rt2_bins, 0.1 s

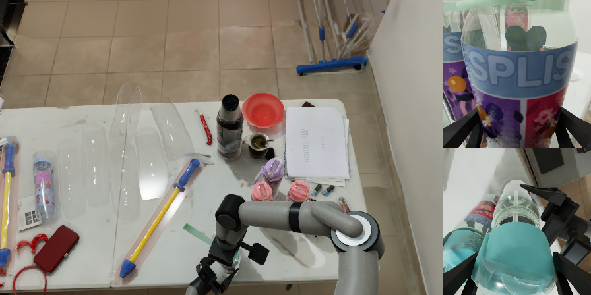R 308 26 241, -1 1 -100, -91 42 1, 65. L 304 22 93, 65 -76 -7, -76 -65 0, 65. Camera 20 31 1354, 48 1 -88, 0 -100 -1

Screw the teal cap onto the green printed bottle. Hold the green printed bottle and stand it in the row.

0 127 128 128 128 128 128 171 128 128 128 128 128 128 171
